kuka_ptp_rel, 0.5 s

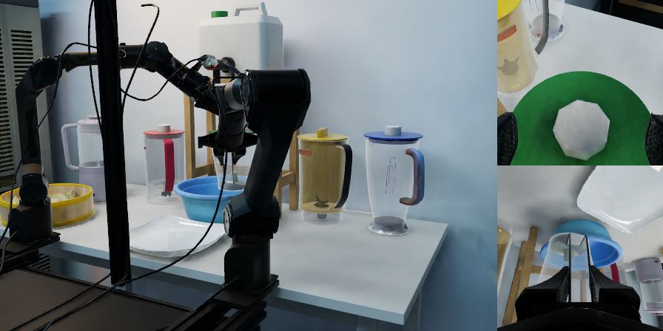R joints 43 52 -37 -12 35 17, 207 -126 215, 58 41 -70, -57 82 1, 23. L joints -42 91 -90 -32 47 40, 277 -79 326, 28 -75 -60, -94 -34 -1, 73. Camera -817 -725 421, 87 46 -18, 47 -88 -1

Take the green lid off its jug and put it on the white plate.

R: PTP_REL {A1 0.00, A2 0.00, A3 0.00, A4 -0.01, A5 0.00, A6 0.25}
R: GRIP(0.0)
L: PTP_REL {A1 -1.03, A2 2.80, A3 2.35, A4 -2.07, A5 -4.78, A6 2.92}
L: GRIP(73.0)
